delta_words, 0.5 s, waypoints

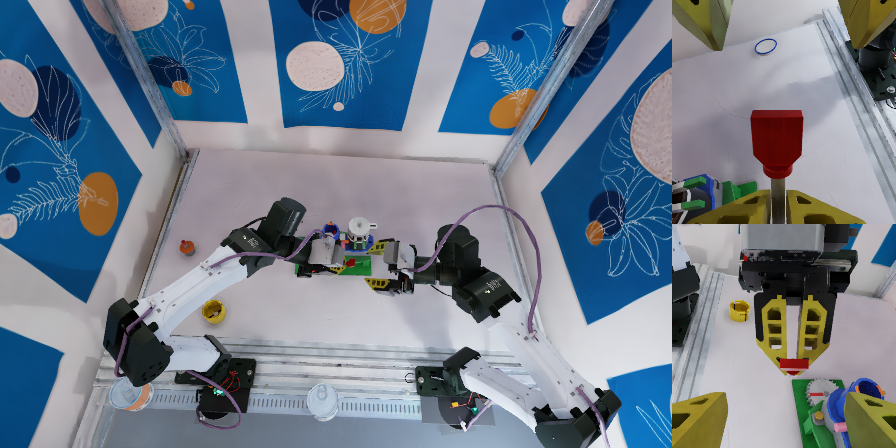R 97 682 334, -93 31 21, 14 -23 96, 55. L 28 729 364, 86 50 -3, -17 22 -96, 5. Camera 991, 2 84 55, 100 -3 0

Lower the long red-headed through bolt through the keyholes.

R left 40 down 18 away 16 tipnear 1 cw 2 tipright 1 close 1 L down 1 away 1 tipaway 0 close 5
